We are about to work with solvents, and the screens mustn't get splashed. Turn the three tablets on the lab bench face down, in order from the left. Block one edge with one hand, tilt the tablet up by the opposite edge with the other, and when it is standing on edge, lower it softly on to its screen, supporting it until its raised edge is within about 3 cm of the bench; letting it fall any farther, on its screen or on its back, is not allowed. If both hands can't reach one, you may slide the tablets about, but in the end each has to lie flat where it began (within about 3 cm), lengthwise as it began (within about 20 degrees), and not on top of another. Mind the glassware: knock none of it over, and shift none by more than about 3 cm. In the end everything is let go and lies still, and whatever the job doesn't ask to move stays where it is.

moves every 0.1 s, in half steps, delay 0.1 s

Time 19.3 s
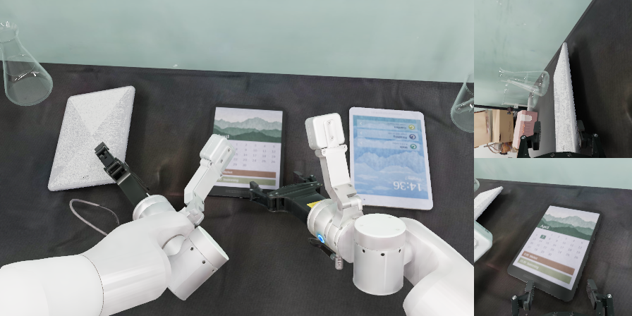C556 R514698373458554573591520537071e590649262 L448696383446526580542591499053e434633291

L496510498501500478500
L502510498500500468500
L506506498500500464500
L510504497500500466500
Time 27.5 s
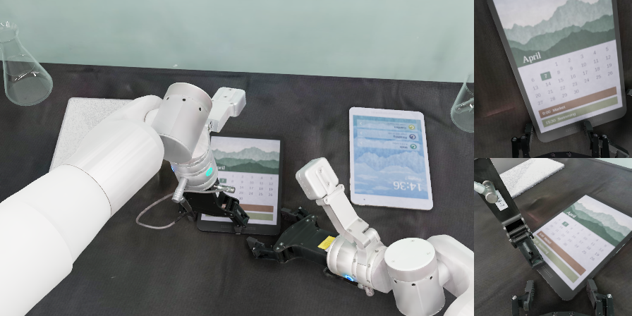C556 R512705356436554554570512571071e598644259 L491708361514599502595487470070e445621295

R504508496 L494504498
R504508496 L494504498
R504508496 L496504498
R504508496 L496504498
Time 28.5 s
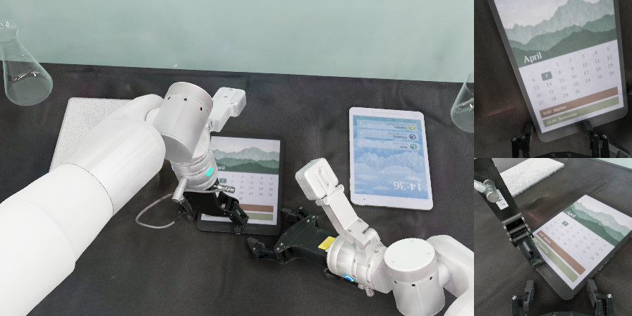C556 R512705356436554554570512571071e598644259 L491708361513599502595488470070e445621295

R502506498 L498504498e492504499
R502506498 L498504498
R502506498 L498504498
R502506498 L498504498
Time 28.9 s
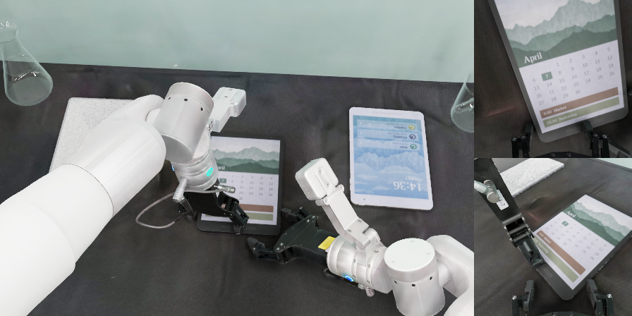C556 R512705356436554554570512571071e598644259 L491708361513599502595488470070e445621295

R502506498 L498504498
R500502498 L498500498
R498498498 L500498498
R496498498
R494500498 L504500500
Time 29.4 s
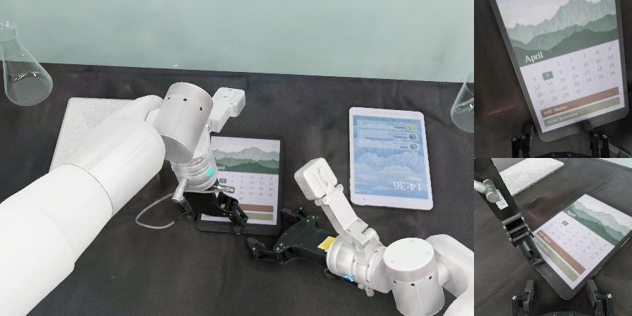C556 R512705356436555554570511571071e598644259 L491708361513599502595488470070e445621295

R494500500 L504500500
R492500501 L506502500
R490500499 L508500499
R490500499 L508500497e498490502
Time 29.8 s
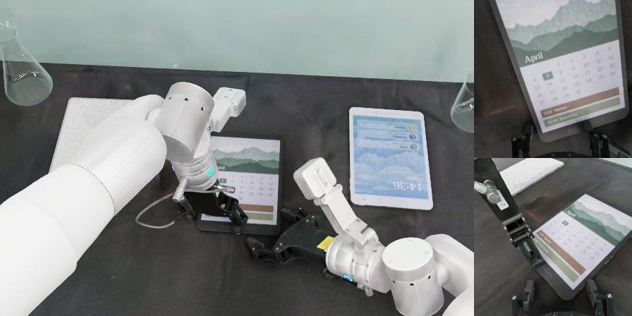C556 R511706356437555554570511570071e598644260 L491708361512599502595489470070e446621295

R490500497 L512498497500500496500e498490502
R490500495 L516498497
R489500493 L524496496500502494500
R489500491 L530494496499502492500
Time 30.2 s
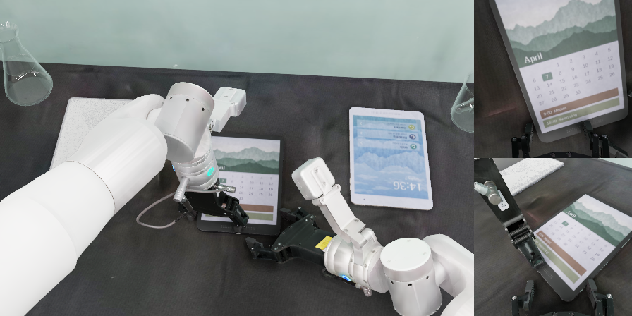C556 R511706356437555555570511570071e598644260 L492708361513599502595488470070e445620295

R489500491 L522492495504500494500
R487500491 L522492495505500492500
R487500491 L523488490511500487500
R487500491 L525484490519500487500
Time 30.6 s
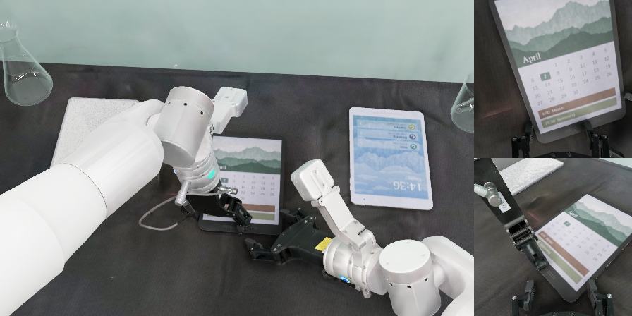C556 R511706356437555555571510570071e598644259 L492708361515599507595487471070e440620295

R485500489 L533482488527502484500
R483500489 L541480485533502480500
R483500489 L543480483531496478500
R483500487 L547478481528490476500
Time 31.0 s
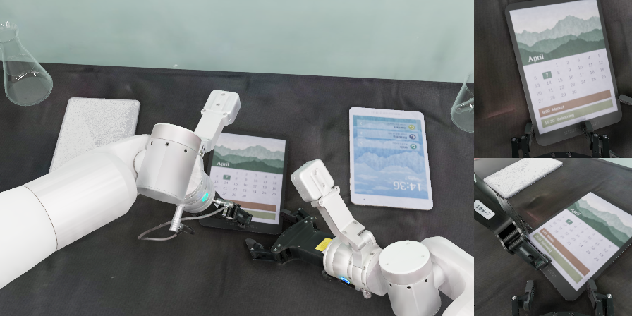C556 R511706356438555556571510570071e598644259 L493707362521594528595488471070e424621294

R481500487 L547476485521482477500
R481500487 L543476485510474475500
R481500487 L537472490506474472500e479534481
R481500487498496504500 L532470492504476468500e474534478
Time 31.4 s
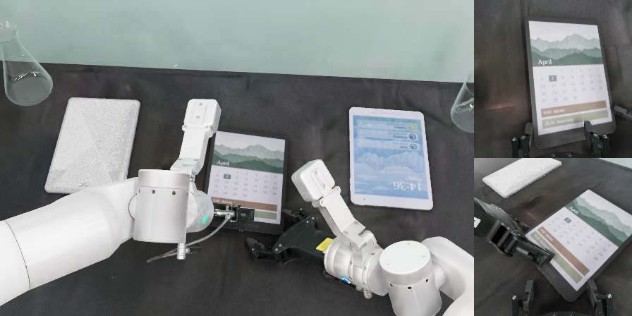C556 R512706356438555556571510569071e599644259 L494704363524586546597480486070e416625290

R479500487498496504500 L529476490500488476500
R481500489498496504500 L527478490503494478500
R481500489498496504500 L524476494504492474500
R481500491498496504500 L520476495504492472500
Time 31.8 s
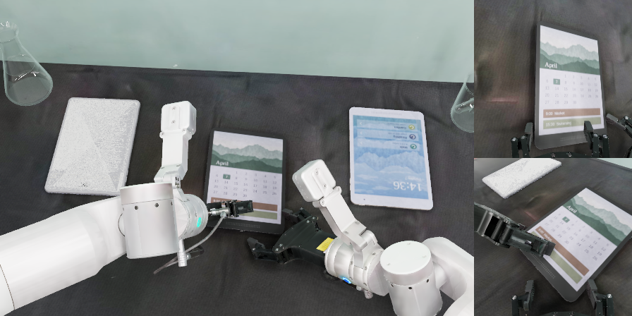C556 R512706356438555556571510569071e599644259 L494702363529581552594467498070e411629286

R483500491 L518476495506494470500
R484500493 L514478495510496467500
R484500493 L512480493510498471500
R484500493 L514484493505500484500
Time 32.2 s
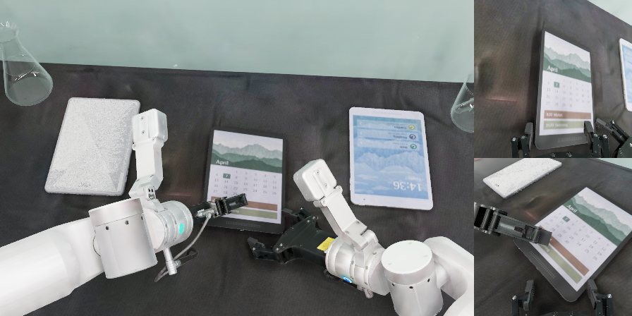C556 R512706356438555556571510570071e599644259 L493700364540571558587451501070e405632281

R484500493 L516488495501502492500
R486500493 L518486497
R486500493 L518486497
R484500493 L518486499
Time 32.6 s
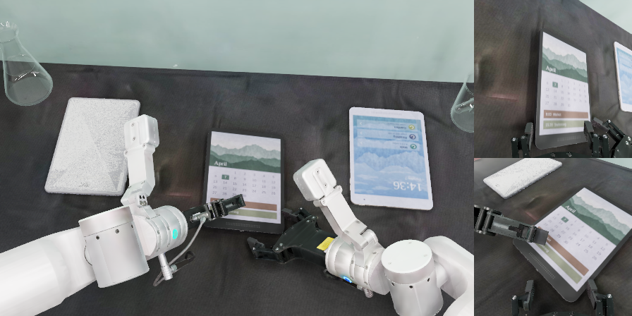C556 R512706356438555556571510570071e598644259 L493700363542569559585448501070e403633280

R484500493 L518486499
R486500493 L518488497
R485500491 L518488497
R483500491 L518488497
R486500493 L516488497
R485500491 L516488497
R483500491 L518488497
R485500491 L518488497
R486500493 L516488497
R486500493 L516488497
R486500493 L520480497506498498500
R486500493 L522470497512494497500
R488500495 L528458494520492497500
R492500495 L529450490522490499500
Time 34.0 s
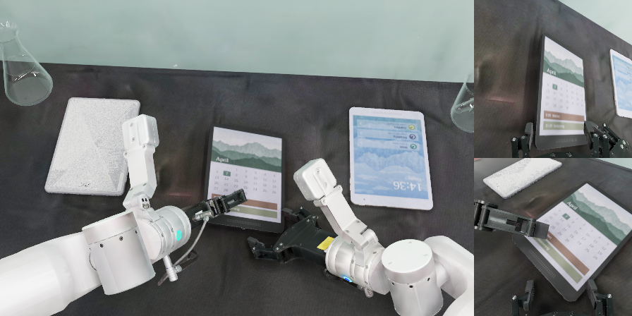C556 R512706356437555556571510570071e598644259 L493696364539565565585447502070e403634280

R492500495 L537448488520492505500
R494500496 L541450487517492509500
R494500498496500504500 L545452489517494511489
R496498498494502504500 L549456491517496511490
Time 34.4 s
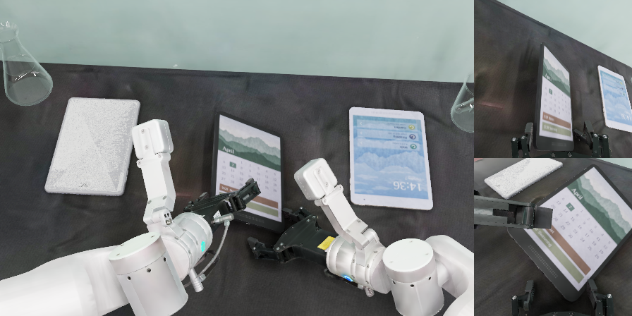C556 R512706356437555555570511570071e598644259 L498687363530557577588452502069e407634282

R494496500489506509500 L550464495515498515481
R494494502487510513500 L552470497513500517486
R494494502487512513500 L552478503514500523477
R494494502485512513500 L549486507512500529484
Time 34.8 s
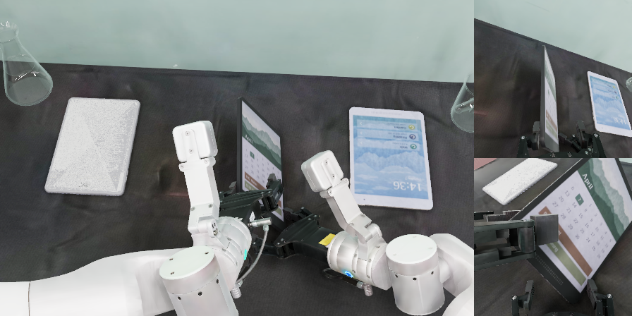C556 R512705357436555554573520565071e598644259 L507680362522552583593462499048e417633287

R494496502489508511500 L541492507520498529483
R494498500493506509500 L531494508528496524490e565510508
R494498500492506507500 L522504505530496522488
R496498500492506507500 L520508503529496520492
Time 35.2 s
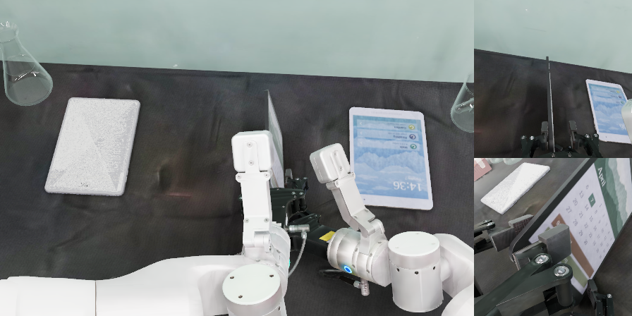C556 R512704357436555554575529559071e598645259 L514678363511540591598481497028e431633290

R511492489496502504500 L518510503526498524486
R525488480 L518510505524498528489
R551480481 L512506505513498521481
R565470486 L506506504503498512486e515518491
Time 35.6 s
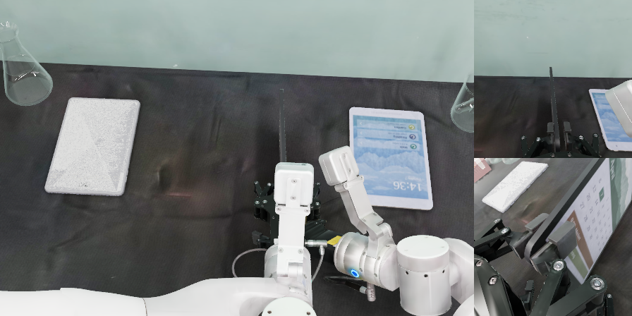C556 R515703354436555553575533557071e600644256 L518679364505525597600497496010e441635290

R565468490 L500502504500498506493e501520490
R563472510500510498500 L496502504500498502494
R564476530498516496500 L496502502500500502494
R561474538500516496500 L496502502
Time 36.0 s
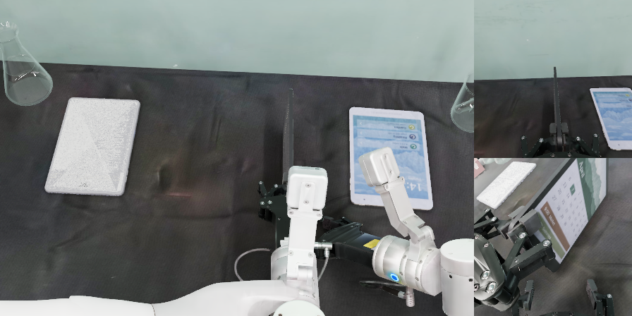C556 R528700353439557555578532553071e607640252 L519679364504524597600501496007e443638289

R559478546500518496500 L502494504501500508494
R560484554498522494500 L508488503501500514494e512510493
R554486555498520494500 L512482501501498514494e516512493
R546484557500520494500 L510484505501500516494
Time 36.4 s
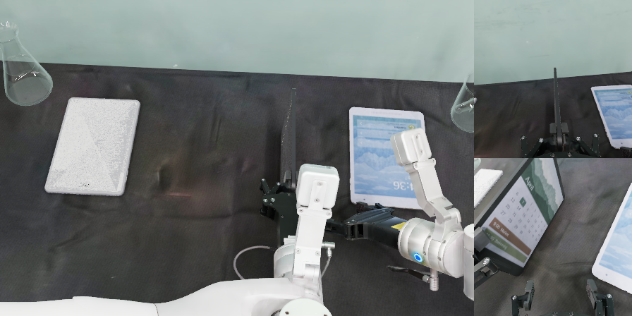C556 R541699360450562560586530541071e608638252 L520678364502524597600508496007e444638288

R548486561500520494500 L511486511501502522494
R544484557500520496500 L507484516504502524494
R544484559498520496500e477510524 L499488518504504524494e504502498
R544486561498520496500 L489494523504506524494e492508497
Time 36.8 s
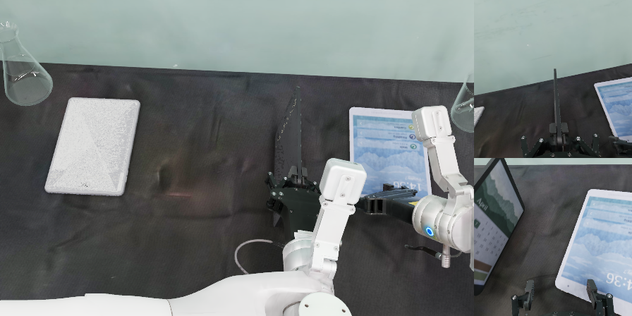C556 R551699370462567564593525528071e605638256 L521677366500524597597524494007e447637289

R542488559500520496500 L481502523503504522494
R542488559500520496500 L476502526503504522494
R542488561498520496500 L476500526506508524494
R540486562498520496500 L472498528506506524494
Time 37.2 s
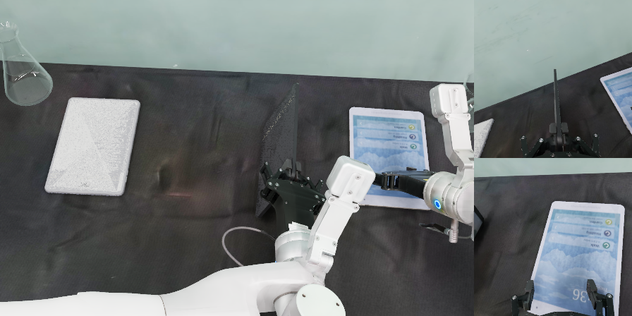C556 R562700380475571566597521514071e601639262 L518679370501524597592539490007e445638288

R540484562500520496500 L472502528506506524494e480506497
R542484563500522496500 L472502528506508524494e480510495
R542486559498520494500 L466510526503504522494
R536488558498518496500 L466514528506506528494
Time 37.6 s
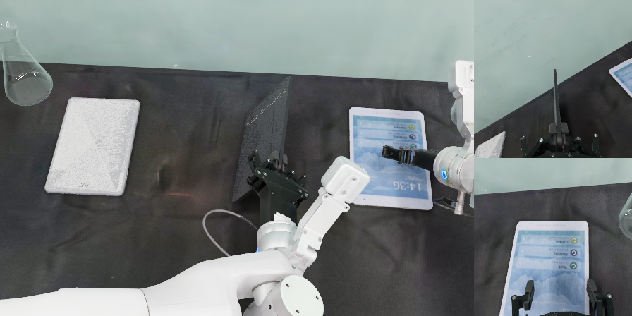C556 R572701390489574566599516499071e594638270 L513681374502522598583554486007e442638289

R534490556500518496500 L468514528510508533494
R516490537502510498500 L472520526510506535494
R497486518 L479526521510506535494e509514491
R493490509 L501530510510504535494e529526484
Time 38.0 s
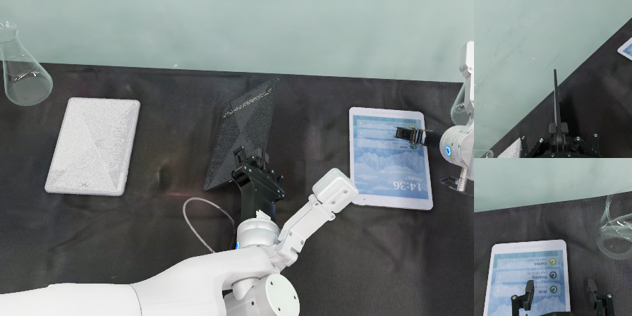C556 R579700397497576565599513490071e587635277 L508686379503518598568572485007e441637289

R492492507 L510540499508500536494
R492492507 L522538495508502534494
R492492507 L522532497508502528494
R494492506 L512520499505500518494
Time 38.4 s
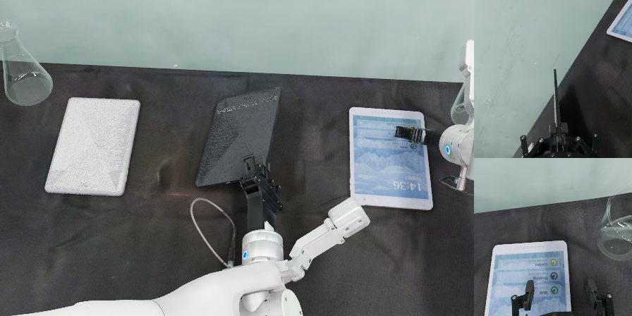C556 R579700397497575566599513490071e587635277 L509693379501512599549587489007e449641286

R496494504 L506508500501500508514
R498496502 L502502500500500502512e497514490
L500500500500500500523e493516490
L494504500498498498515
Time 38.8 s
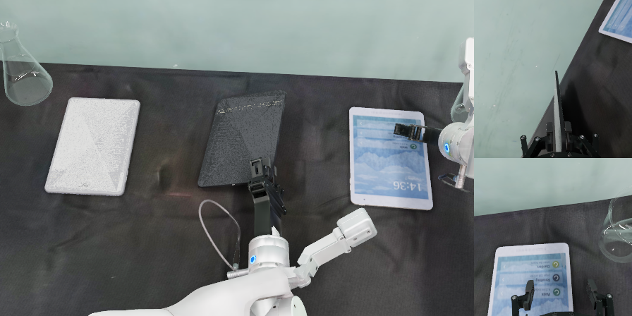C556 R578699398497575566599513490071e587635277 L511695379501511599543590490019e452643284

L496500502500498500524
L500498502502500500517
L502496502502500500524
L500500500500500500516
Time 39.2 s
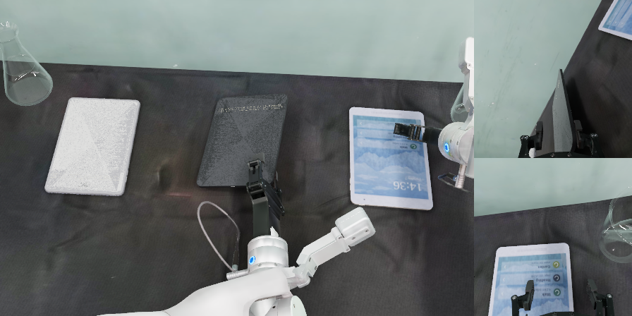C556 R578699398497575566599513490071e587635277 L511695379500511599544589490046e452645283

L500504500497500490510e489516491
L500508498497500480500e485520489
L498516494492498468500
L504516494490500465500
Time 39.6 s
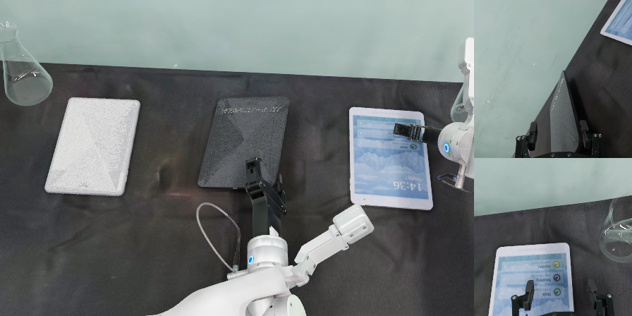C556 R578699398497575566599513490071e587635277 L511696379501512599552585489059e450647282

L510512493492500466500
L510512493494500470500
L510512493494500474500
L508512493493500478500
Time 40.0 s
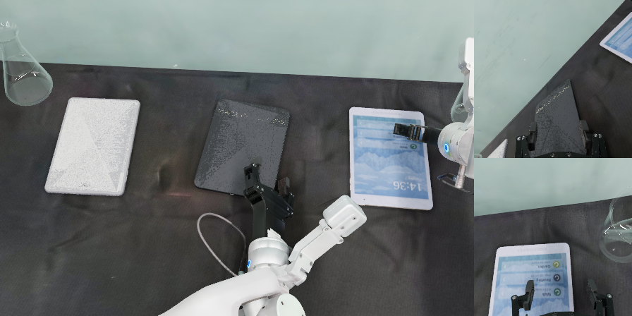C556 R578699398497575566599513490071e587635277 L513697378505516599569570485059e448649281

L510512493493500478500
L508510493495500484500e497514488
L502508496497500492500e499512490
L498508496
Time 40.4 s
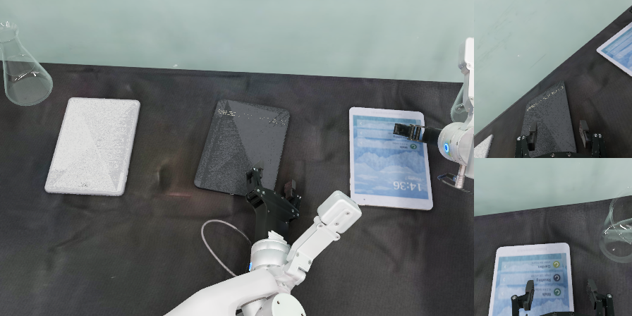C556 R578699398497575566599513490071e587635277 L514699377507519598577561483059e448650280

L500504498
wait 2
L510498497494506496500
L518494495488510493500
L524486494483514489510
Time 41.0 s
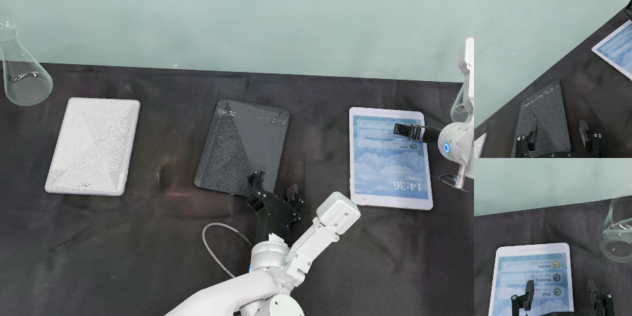C556 R578699398497575566599513490071e587635277 L516700376510522597578558478059e446650280

L532482494479518485510
L534480494477520485507
L532480494477520485500
L532484494479520485500
